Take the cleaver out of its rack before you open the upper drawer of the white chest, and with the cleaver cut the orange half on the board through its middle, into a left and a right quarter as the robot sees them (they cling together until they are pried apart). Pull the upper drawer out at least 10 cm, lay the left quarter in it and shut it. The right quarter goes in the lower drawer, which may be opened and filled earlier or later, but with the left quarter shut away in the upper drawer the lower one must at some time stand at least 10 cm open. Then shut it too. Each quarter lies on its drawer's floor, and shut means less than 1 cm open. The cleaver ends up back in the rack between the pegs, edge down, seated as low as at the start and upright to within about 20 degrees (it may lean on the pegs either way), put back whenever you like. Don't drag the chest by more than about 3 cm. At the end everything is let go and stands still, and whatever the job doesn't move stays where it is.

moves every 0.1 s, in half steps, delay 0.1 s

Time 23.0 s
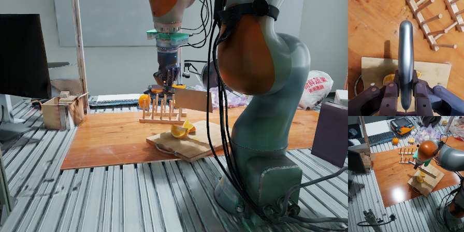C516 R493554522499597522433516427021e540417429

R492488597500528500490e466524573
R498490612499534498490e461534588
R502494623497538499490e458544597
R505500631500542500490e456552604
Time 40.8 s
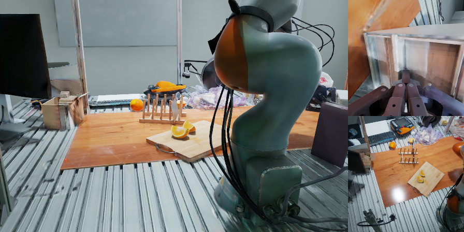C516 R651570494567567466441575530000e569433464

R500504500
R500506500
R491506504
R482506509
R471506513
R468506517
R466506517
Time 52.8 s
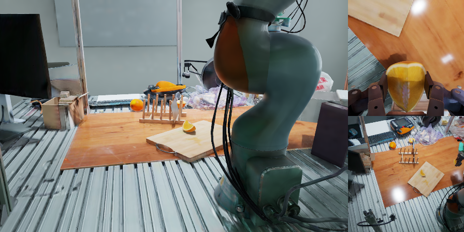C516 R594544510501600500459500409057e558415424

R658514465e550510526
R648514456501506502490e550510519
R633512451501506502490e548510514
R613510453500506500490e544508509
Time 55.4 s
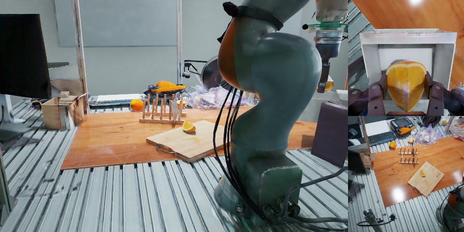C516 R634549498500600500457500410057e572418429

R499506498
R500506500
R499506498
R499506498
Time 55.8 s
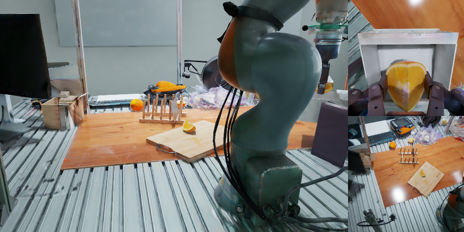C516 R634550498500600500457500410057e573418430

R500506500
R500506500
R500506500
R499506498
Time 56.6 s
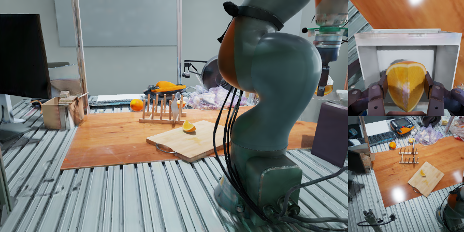C516 R634553498500600500457500410057e573419430

R500506500
R500506500
R499506498
R500506500
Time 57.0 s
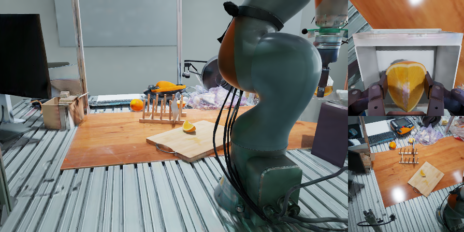C516 R634553498500600500457500410057e574419431

R500506500
R499506498
R499506498
R499506498
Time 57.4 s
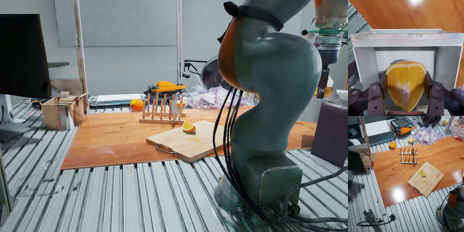C516 R634554498500600500457500410057e574419431

R500506500
R500506500
R500506500
R499506498
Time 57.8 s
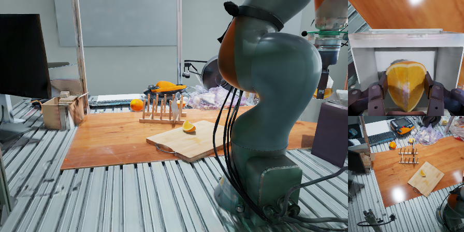C516 R634555498500600500457500410057e574419431

R499506498
R499504498
R500504500
R500506500
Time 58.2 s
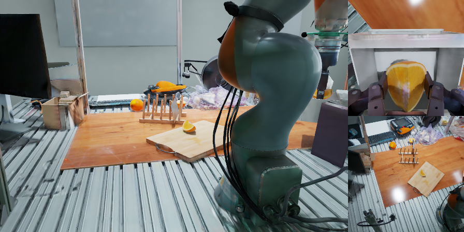C516 R634556498500600500457500410057e575419432

R500506500
R499506498
R499506498
R499504498
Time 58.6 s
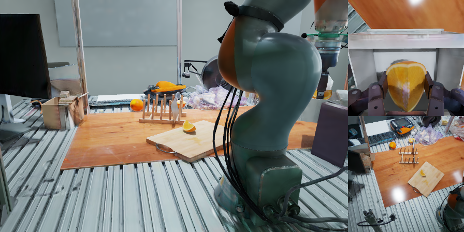C516 R634558498500600500457500410057e575419432

R500504500
R500506500
R500506500
R499506498
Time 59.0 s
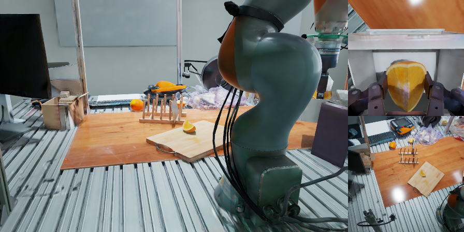C516 R634558498500600500457500410057e575420432

R499506498
R499506498
R500506500
R500506500
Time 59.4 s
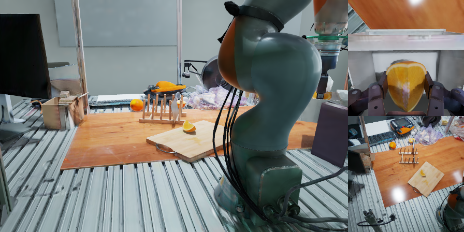C516 R634559498500600500457500410057e576420433

R499506498
R497506499
R499506498
R500506500
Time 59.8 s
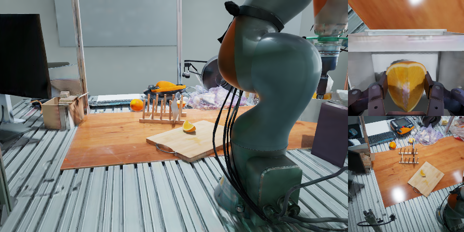C516 R634560498500600500457500410057e576420433

R499506498
R499506498
R499504498
R500504500
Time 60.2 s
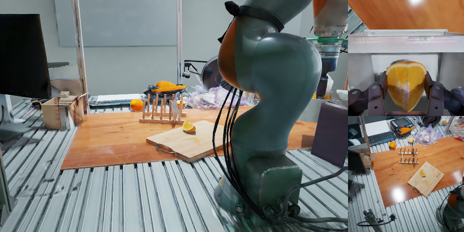C516 R634561498500600500457500410057e576420433

R500506500
R499506498
R499506498
R500506500
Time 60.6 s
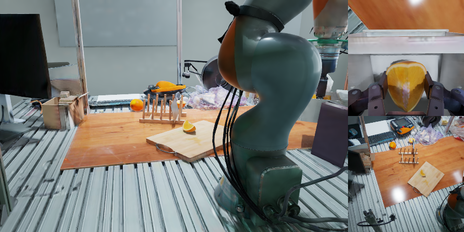C516 R634562498500600500457500410057e576420434

R500506500
R499506498
R499506498
R499506498
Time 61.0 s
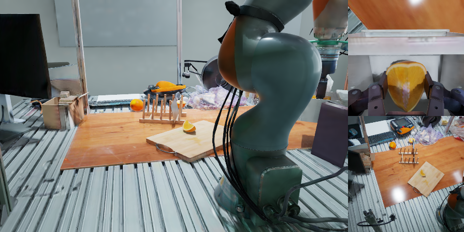C516 R634563498500600500457500410057e577420434

R499506498
R499506498
R499506498
R500506500
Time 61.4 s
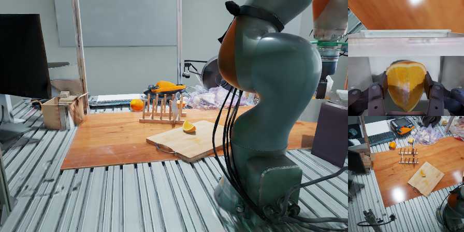C516 R634564498500600500457500410057e577421434

R500506500
R499506498
R499504498
R499504498
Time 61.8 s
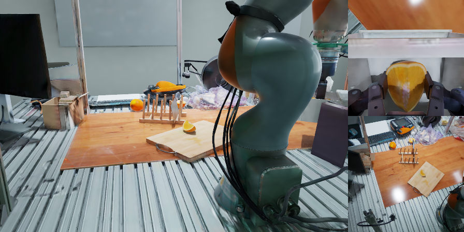C516 R634565498500600500457500410057e578421435

R500506500
R500506500
R499506498
R499506498
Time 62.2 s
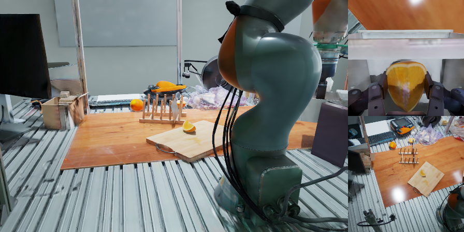C516 R634566498500600500457500410057e578421435

R499506498
R500506500
R500506500
R499506498
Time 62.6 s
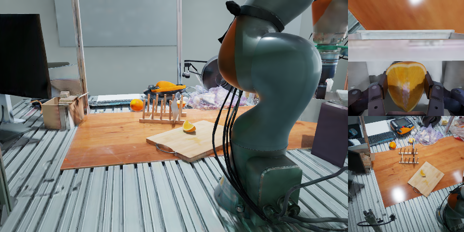C516 R634567498500600500457500410057e578421436

R499506498
R499506498
R499506498
R499506498
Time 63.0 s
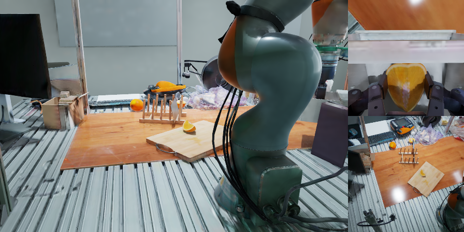C516 R634568498500600500457500410057e579421436

R500506500
R500506500
R499504498
R499504498
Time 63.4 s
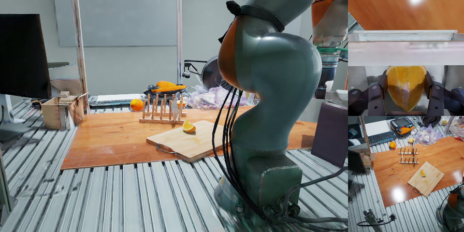C516 R634569498500600500457500410057e579422436

R500506500
R500506500
R499506498
R499506498
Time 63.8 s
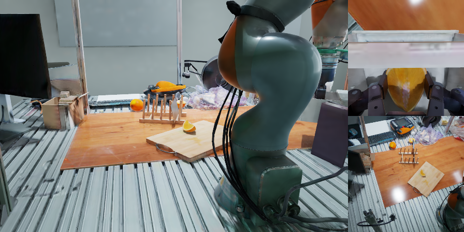C516 R634570498500600500457500410057e579422437

R499506498
R499506498
R499506498
R499506498
